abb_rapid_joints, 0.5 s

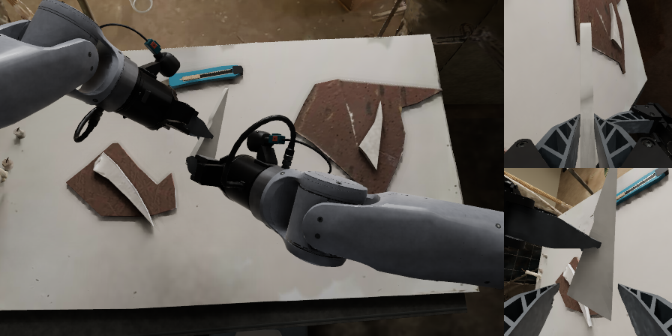R joints -48 -47 4 -119 115 -7 -37, 333 77 140, 44 62 -65, 6 -74 -67, 56. L joints 3 -46 32 -81 -111 48 -28, 373 82 141, -21 -64 -74, -38 -64 67, 12. Camera 145 -1 850, 25 1 -97, 0 -100 -1
T_ROB_R: MoveAbsJ [-47.6,-46.8,3.5,-118.8,115.1,-6.7,-37.3], vmax, fine, tool0;
T_ROB_R: g_MoveTo 56.0;
T_ROB_L: MoveAbsJ [2.8,-46.0,32.3,-81.4,-110.7,48.1,-28.2], vmax, fine, tool0;
T_ROB_L: g_MoveTo 11.8;

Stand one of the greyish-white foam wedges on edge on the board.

T_ROB_R: MoveAbsJ [-43.1,-35.4,4.4,-125.1,121.0,-1.2,-45.3], vmax, fine, tool0;
T_ROB_R: g_MoveTo 57.2;
T_ROB_L: MoveAbsJ [-1.8,-52.5,38.2,-79.0,-103.5,47.1,-33.5], vmax, fine, tool0;
T_ROB_L: g_MoveTo 0.0;
